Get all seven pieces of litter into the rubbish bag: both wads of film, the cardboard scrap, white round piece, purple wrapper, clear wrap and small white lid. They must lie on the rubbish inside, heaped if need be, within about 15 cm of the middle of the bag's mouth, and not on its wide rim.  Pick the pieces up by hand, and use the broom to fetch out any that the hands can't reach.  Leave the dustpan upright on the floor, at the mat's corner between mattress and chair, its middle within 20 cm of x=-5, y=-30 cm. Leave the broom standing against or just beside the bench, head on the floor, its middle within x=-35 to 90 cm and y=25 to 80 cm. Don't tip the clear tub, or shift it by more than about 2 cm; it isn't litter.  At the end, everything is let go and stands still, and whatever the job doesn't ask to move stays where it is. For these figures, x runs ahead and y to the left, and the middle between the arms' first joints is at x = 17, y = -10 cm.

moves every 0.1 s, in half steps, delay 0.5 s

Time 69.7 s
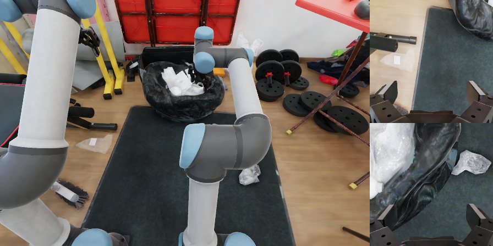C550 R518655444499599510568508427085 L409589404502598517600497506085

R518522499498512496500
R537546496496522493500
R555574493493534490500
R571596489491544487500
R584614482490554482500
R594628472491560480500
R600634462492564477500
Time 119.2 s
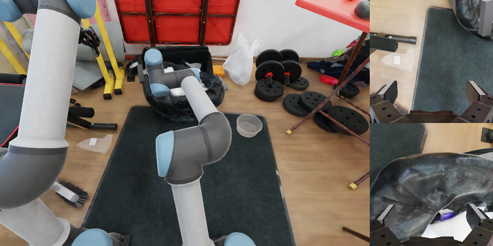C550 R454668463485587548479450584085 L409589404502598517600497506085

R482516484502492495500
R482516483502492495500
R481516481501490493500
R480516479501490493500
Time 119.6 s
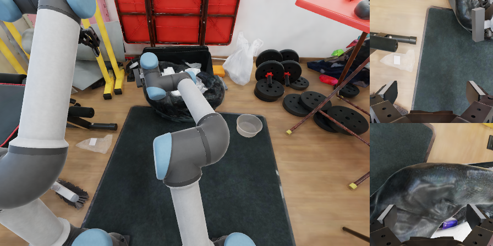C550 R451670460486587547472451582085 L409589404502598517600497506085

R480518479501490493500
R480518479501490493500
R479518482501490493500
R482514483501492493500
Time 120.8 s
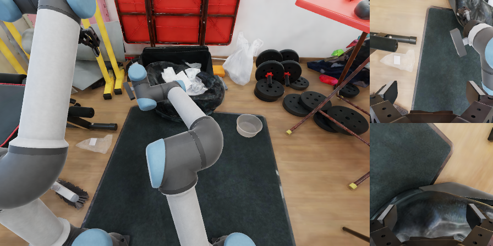C550 R440679450489588547452454575085 L409589404502598517600497506085

R482526483499492494500
R482528483498490492500
R481530481498490492500
R481530481500490491500
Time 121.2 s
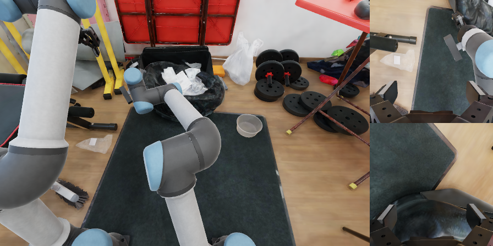C550 R436681446490588547446456572085 L409589404502598517600497506085

R480530479501490493500
R478530480499490494500
R479530482499492494500
R482528483498492492500
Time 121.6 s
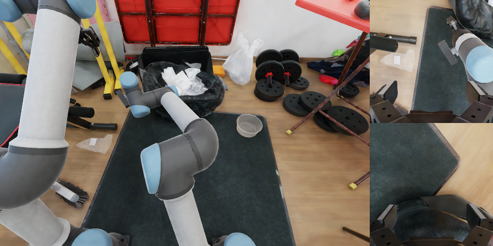C550 R433684443491588547440458568085 L409589404502598517600497506085

R482528483500492491500
R482528483498490492500
R479530482501490493500
R481530481499490494500
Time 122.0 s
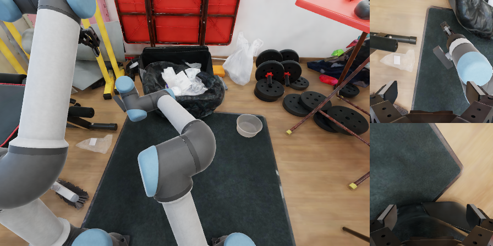C550 R429687440492588547435460564085 L409589404502598517600497506085

R480530479501492493500
R481530481498492492500
R480530479500490491500
R482530483498490492500
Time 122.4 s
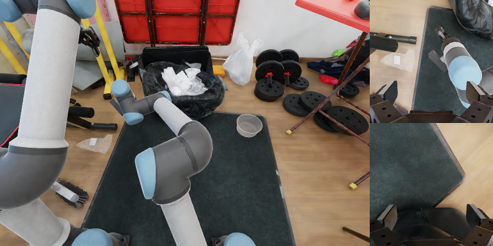C550 R425690437493588547430463561085 L409589404502598517600497506085

R482528483499490494500
R482528483499492494500
R481528481501492493500
R481528481500492491500
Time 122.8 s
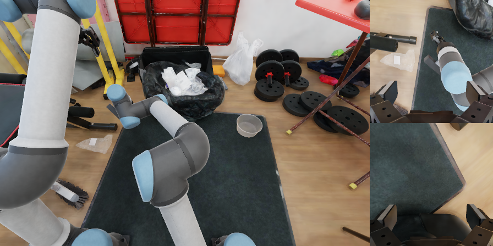C550 R422693433495588547425466556085 L409589404502598517600497506085

R481530481500490491500
R478530480498490492500
R478530480501490493500
R482528483499492494500
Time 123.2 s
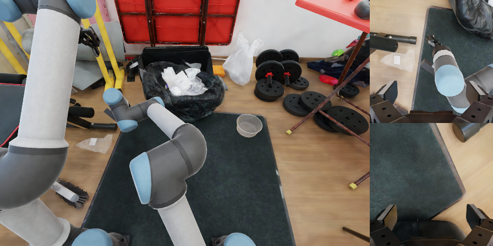C550 R418696430495588547420468552085 L409589404502598517600497506085

R482526483501492493500
R482528483499490494500
R479528482500490491500
R481528481500490491500
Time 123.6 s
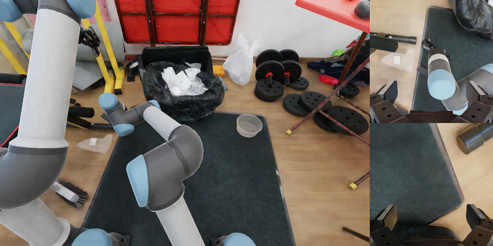C550 R414699426497588547416472547085 L409589404502598517600497506085

R480528479500492491500
R481528481499490494500
R479530482499490494500
R482526483499490494500
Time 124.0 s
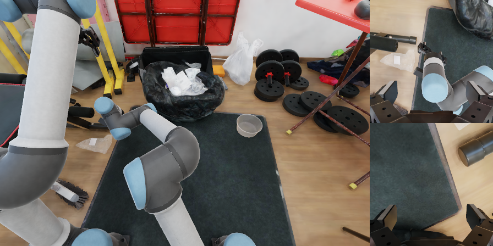C550 R411702423497588547413475542085 L409589404502598517600497506085

R481526481501492493500
R482526483501492493500
R479530482500490491500
R479528482500490491500
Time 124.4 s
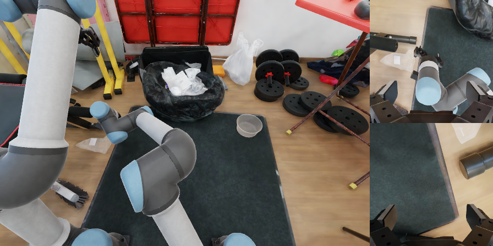C550 R407705420499588547409479537085 L409589404502598517600497506085

R479526482500490491500
R479526482501492493500
R479526482499490494500
R482524483499492494500
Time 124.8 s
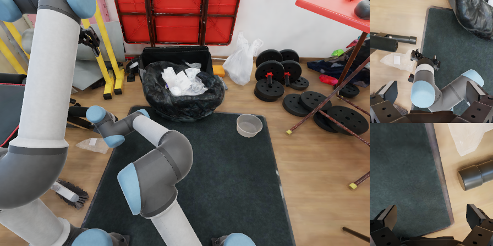C550 R403708417500588548407482531085 L409589404502598517600497506085

R480522488499492494500
R475524491501492493500
R471524493501490493500
R472526490501490493500
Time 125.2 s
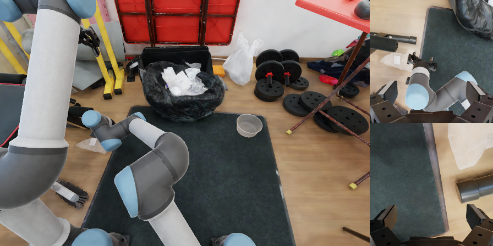C550 R400711413501588548404487526085 L409589404502598517600497506085

R475524491501490493500
R475524491501492493500
R477522495501492493500
R484518495499494494500
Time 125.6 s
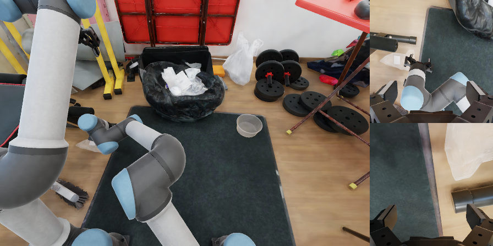C550 R396714411502588548403490521085 L409589404502598517600497506085

R486516499498496496500
R485514501498496496500
R481516503
R483516502
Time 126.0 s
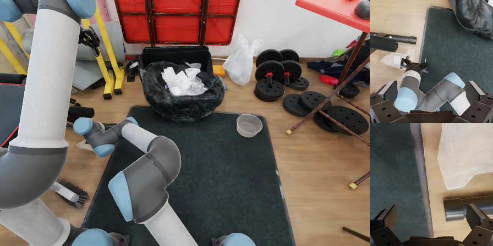C550 R391717409502587549401494515085 L409589404502598517600497506085

R485514501501498497500
R488514502
R488514502501496497500
R489514504
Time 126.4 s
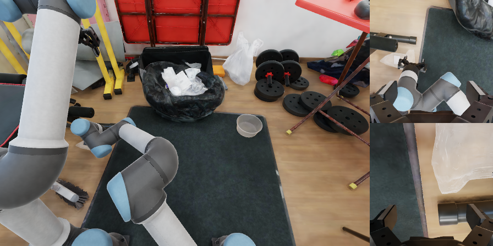C550 R388718409503587549401496512085 L409589404502598517600497506085

R489512501
R492512502
R491512500498498496500
R492512502
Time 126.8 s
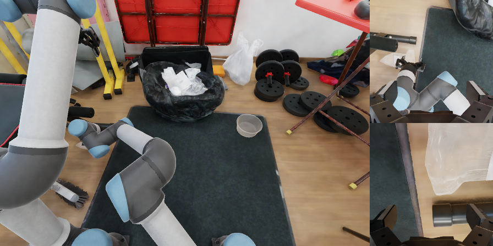C550 R385719409503587550401497511085 L409589404502598517600497506085

R494512501
R496512500
R496512500
R494512501
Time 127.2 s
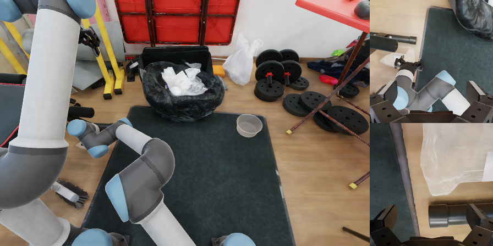C550 R384720410503587550400498510085 L409589404502598517600497506085

R494512501499498498500
R494512501
R496512500
R496512500
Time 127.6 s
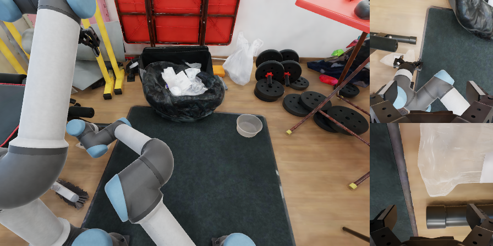C550 R382720410503587550400499509085 L409589404502598517600497506085

R496512500
R494512501501498497500
R494512501
R496510500
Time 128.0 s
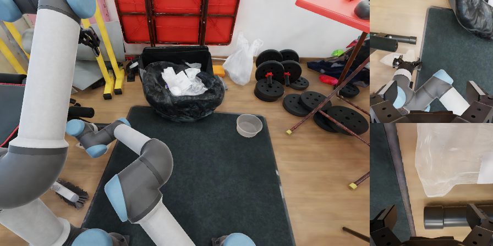C550 R381720410503587550400499508085 L409589404502598517600497506085

R498508501
R500510500
R500510500
R500508500
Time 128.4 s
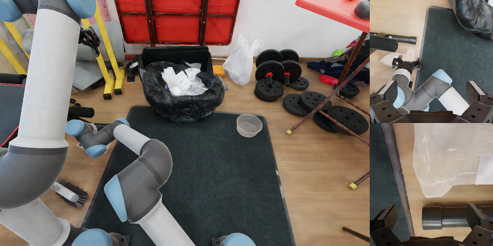C550 R380721410504587550400500508085 L409589404502598517600497506085

R500506500
R500506500
R500506500
R500506500
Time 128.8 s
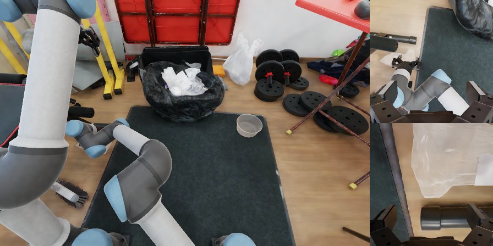C550 R380721410504586550400500507085 L409589404502598517600497506085

R500504500
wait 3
R498528517
R492578548
R491598559
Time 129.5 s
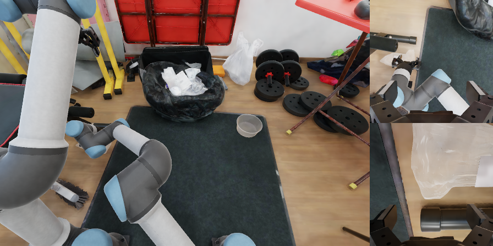C550 R380722410504587550400500507085 L409589404502598517600497506085

R496566539
R500520513
R502500504
R502498504
R502500504
R504500503
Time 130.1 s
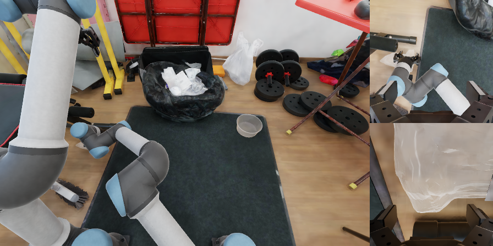C550 R379734417504587550400501507085 L409589404502598517600497506085

R504500503
R504500503
R502496504
R502496504
R502498504
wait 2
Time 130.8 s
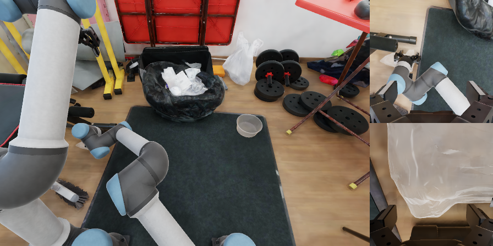C550 R378735418504587550400501507085 L409589404502598517600497506085

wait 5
R500498500499498503483
R500498500499498503483
R500500500501498502485
hold
R500500500
R502502499
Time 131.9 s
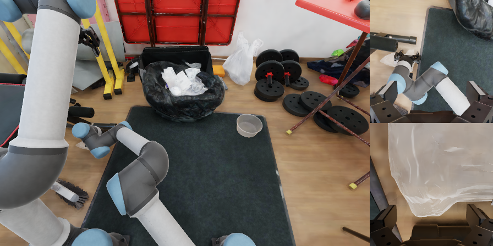C550 R379735418504587550400500507084 L409589404502598517600497506085

R501504497
R501506497
R499506498
R499508498
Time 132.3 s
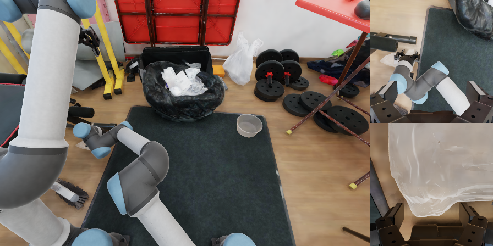C550 R379736419502586550400499506068 L409589404502598517600497506085

R501508497
R501508497
R501508497
R499508498
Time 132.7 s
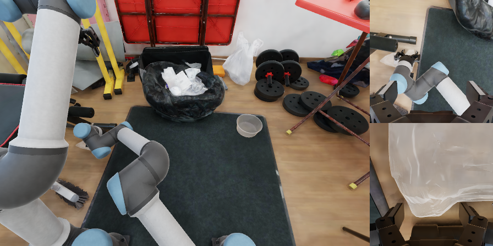C550 R379736419502586550400499506068 L409589404502598517600497506085

R499508498
R499510498
R501510497
R500500500
